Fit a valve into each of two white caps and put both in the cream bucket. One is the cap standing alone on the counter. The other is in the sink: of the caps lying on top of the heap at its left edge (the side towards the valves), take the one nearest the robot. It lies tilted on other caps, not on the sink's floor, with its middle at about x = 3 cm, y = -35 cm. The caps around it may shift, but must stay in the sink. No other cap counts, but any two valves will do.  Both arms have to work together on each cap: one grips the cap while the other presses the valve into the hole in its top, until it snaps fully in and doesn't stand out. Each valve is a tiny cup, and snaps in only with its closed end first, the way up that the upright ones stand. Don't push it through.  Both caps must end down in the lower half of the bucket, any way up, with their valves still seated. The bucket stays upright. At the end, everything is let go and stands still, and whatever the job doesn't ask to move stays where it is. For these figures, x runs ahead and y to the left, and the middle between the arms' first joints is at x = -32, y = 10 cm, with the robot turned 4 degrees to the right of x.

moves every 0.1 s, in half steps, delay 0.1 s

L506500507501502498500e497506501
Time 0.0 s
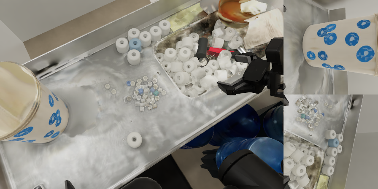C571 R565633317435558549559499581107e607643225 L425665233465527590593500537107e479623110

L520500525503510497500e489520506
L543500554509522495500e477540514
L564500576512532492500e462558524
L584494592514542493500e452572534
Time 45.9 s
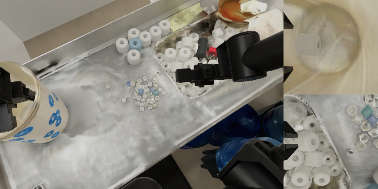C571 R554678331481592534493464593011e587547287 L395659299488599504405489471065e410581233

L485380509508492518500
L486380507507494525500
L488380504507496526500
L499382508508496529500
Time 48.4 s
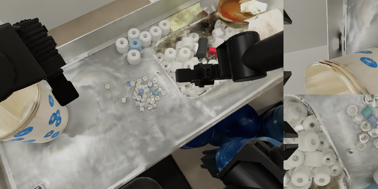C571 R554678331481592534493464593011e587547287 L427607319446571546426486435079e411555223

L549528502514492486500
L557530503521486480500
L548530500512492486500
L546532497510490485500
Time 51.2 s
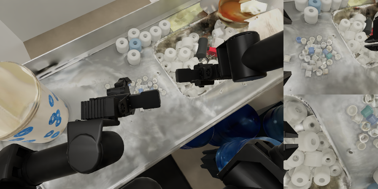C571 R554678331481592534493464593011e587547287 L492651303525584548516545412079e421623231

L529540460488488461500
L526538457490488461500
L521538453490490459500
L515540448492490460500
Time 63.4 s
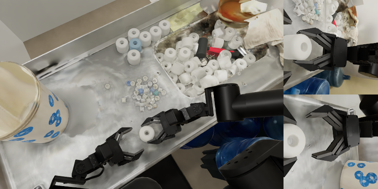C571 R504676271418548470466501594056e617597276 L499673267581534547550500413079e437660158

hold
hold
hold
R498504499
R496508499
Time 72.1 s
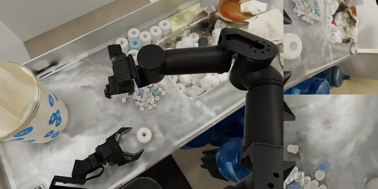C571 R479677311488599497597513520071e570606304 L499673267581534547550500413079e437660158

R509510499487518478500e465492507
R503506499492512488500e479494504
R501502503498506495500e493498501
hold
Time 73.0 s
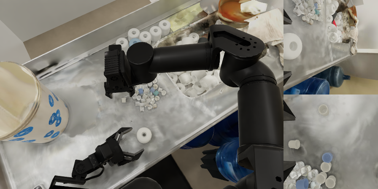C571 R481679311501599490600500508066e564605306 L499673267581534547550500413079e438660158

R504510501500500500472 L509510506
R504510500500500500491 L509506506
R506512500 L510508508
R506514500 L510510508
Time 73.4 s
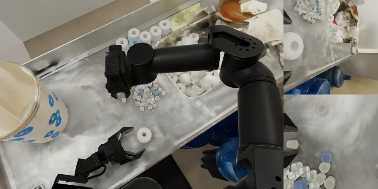C571 R481680311500599490600501507033e564606306 L500676268581535547550500413079e438660158

R506512500 L508508507
R506512500 L508508507
R504512501 L508506507
R506510502 L508506507
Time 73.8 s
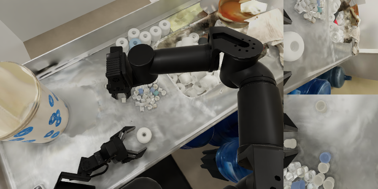C571 R482682311500599490600501507033e564606306 L502678269581535547550500413079e439661159

R504510500 L506504507
R503510499 L507504505
R503508499 L506504507
R503508499 L507504505
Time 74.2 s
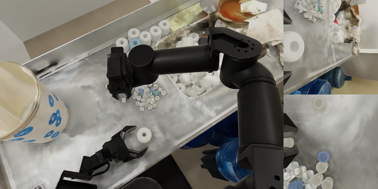C571 R482683311500599490600500507033e564607305 L503679269581535547550500413079e440661160

R503508499 L504502506
R503508499 L505502504
R503506499 L505502504
R501506498 L505502504
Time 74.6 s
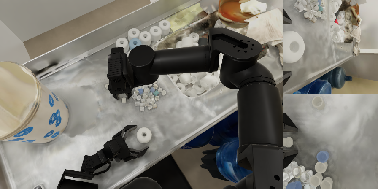C571 R482684311500599490600500507033e564607305 L503680270581535547550500413079e440661160

R501506498 L504502506
R503506499 L504502506
R503506499 L505502504
R503508499 L505502504e491498505
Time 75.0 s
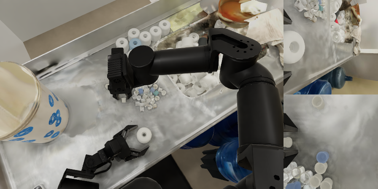C571 R482685311500599490600501507033e564607305 L504680270581535547550500413079e440661161

R503508499 L505502504e491498507
R503506497 L501504503
R501506498 L503504503
R501506498 L504504501
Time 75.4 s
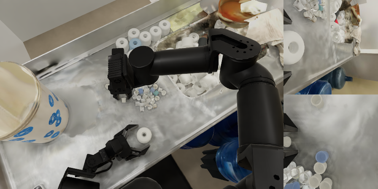C571 R482686311500599490600500507033e564608305 L505681271581535547550500413079e439661162

R501506498
R503504499
R503504499
hold
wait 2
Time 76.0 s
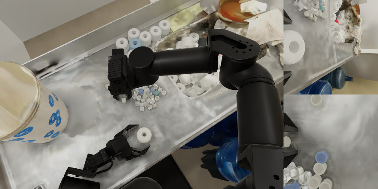C571 R482686311500599490600500507033e564608305 L505682271581535547550500413079e439661162

hold
hold
R500500500500500500476 L499500502500500500460
R500500500500500500476 L499500502500500500460
R500500500500500500485 L500500500501500498472
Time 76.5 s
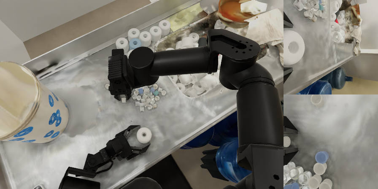C571 R482687311500599490600500507021e564608305 L505682271581534547550500413061e440661162

R500500500500500500493 L500500500501500498486
R500500500500500500493 L500500500498500499486
R500500500500500500493 L498500499498500499486
L498500499
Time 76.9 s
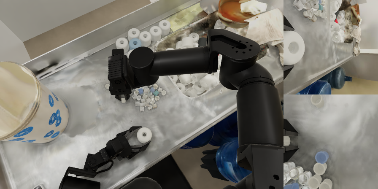C571 R482687311500599490600500507017e564608305 L505682271582534547550500413055e440661162

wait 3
R500490500
R500480500
R499474502
R497470503
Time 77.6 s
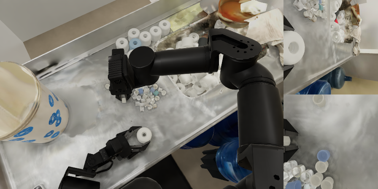C571 R483685311501599489600500508017e564607305 L505681271582534547550500413055e440661162

R497470503
R495470502
R497470503
R497470501
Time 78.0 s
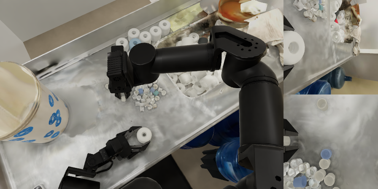C571 R483681311501599489600500508017e565606306 L505681271582534547550500413055e440661162

R497480503
R497490503
R497496501
R497496501
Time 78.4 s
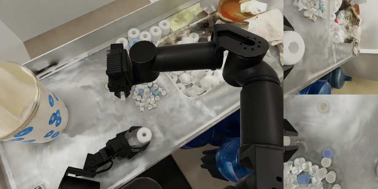C571 R483678311501599489600500508017e565605306 L505682271582534547550500413055e440661162

R497496501
R497496501
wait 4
R500500500502498501490e503500499
R499500504507492505490e509502499
R497500507513486512490e519502497
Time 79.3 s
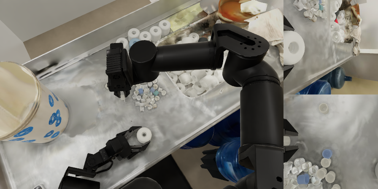C571 R482677311500599490600500508017e565604306 L505682271582534547550500413055e440661162

R497502507519480516490e528504494
R497502507523474518490e533506494
R499498504525468519490e536506491
R500494500529466520490e541506489
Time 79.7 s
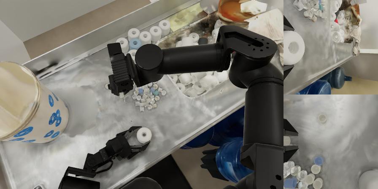C571 R481676314488599506596510526017e571605305 L505682271582534547550500413055e440661162

R500490496531462519490e544504487
R503488488532458517490e545504486
R506486485532458517490e547502485
R512488481530458512490e546500482
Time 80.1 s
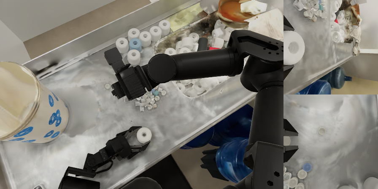C571 R480673314469592523582513556017e579606302 L505682271582534547550500413055e440661162

R515490478529458507490e543500483
R518490477527462507490e542498482
R520492478525466503490e539496483
R520494482522470500490e532496485
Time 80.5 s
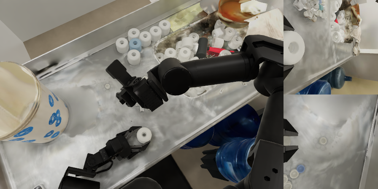C571 R482670310455584532561503579017e588605299 L505682271582534547550500413055e440661162

R517496485517476500490e527498487
R515498489513484499490e522498489
R512500492507490499490e514498493
R507502494e506498496
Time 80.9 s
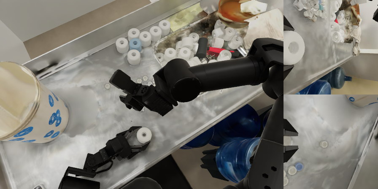C571 R484669308450580534549493587017e592605297 L505682271582534547550500413055e440661162

R505502498
R503504499
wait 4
R500502500499500502490e501502498
R494504504497502507490e506506496
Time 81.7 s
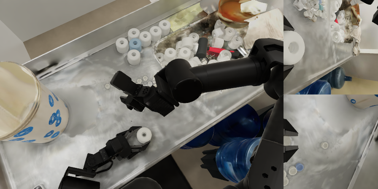C571 R485669307449579534547493588017e593605296 L505682271582534547550500413055e440661162

R485508509494506515490e510512491
R481512516494506521490e514516486
R479514520491506527490e520520482
R482514523492504531490e524522477
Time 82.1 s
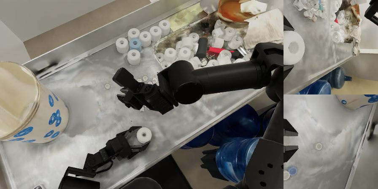C571 R481670310440573532550503587017e595607294 L505682271582534547550500413055e440661162

R487510523495502535490e528520473
R494506519498498536490e532520470
R503502510502490538490e533516466
R512500496505484536490e535512467
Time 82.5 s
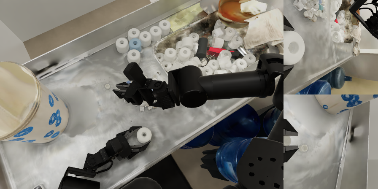C571 R477669314421554529545517588017e601611289 L505682271582534547550500413055e440661162

R523498479508478533490e533508466
R534494460513472531490e533504466
R544496438516466526490e533500466
R551500415515460521490e530496469
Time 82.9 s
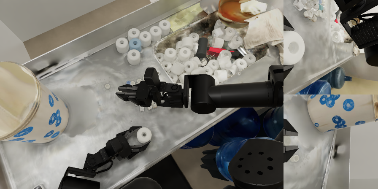C571 R479666310407531518525519595017e607612283 L505682271582534547550500413055e440661162

R559502403514456519490e526492472
R564506394514454514490e522490477
R566508395511458509490e521490480
R564510401510460508490e517490483
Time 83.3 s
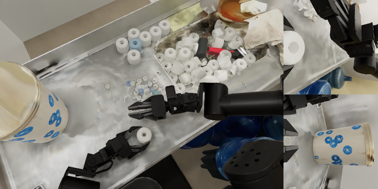C571 R492664287402515485486506599018e612611277 L505682271582534547550500413055e440661162

R559510414507466505490e512492487
R547508437506476502490e510492491
R528504464504486501490e504496495
R512502487e501500498
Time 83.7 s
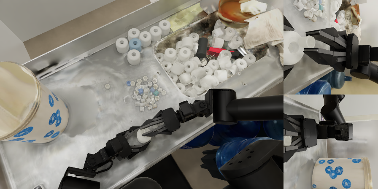C571 R502666271407513465464500593018e615609275 L505682271582534547550500413055e440661162

R503500497
hold
hold
hold
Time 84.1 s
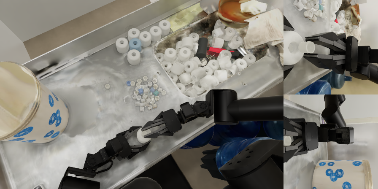C571 R503666270408513464463500593018e615609274 L505682271582534547550500413055e440661162

R501504498
R503508499
R500510500
R500510500
R501508498
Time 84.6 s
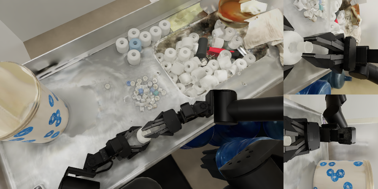C571 R503667271408513464463500593018e615610274 L505682271582534547550500413055e440661162

R501506498
R499506497
R500506496
R500508496
